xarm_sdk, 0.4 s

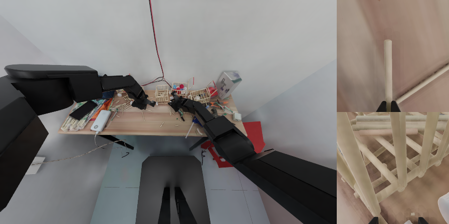R 633 10 22, 53 66 -53, 78 -62 1, 28. L 562 191 59, -3 -8 -100, -93 37 0, 3. Base. Camera 218 27 608, 49 0 -87, -1 -100 0
right.set_servo_cartesian([632.6, 10.1, 22.1, 179.2, -57.9, 52.0])
right.set_gripper_position(241)
left.set_servo_cartesian([561.8, 190.8, 58.5, -179.8, -5.1, -111.7])
left.set_gripper_position(27)
base.move(0.0, 0.0, 0.0)

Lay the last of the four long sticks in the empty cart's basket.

right.set_servo_cartesian([632.6, 10.1, 21.9, 179.2, -57.9, 52.0])
right.set_gripper_position(192)
left.set_servo_cartesian([561.6, 187.6, 62.3, -179.5, -5.8, -111.3])
left.set_gripper_position(9)
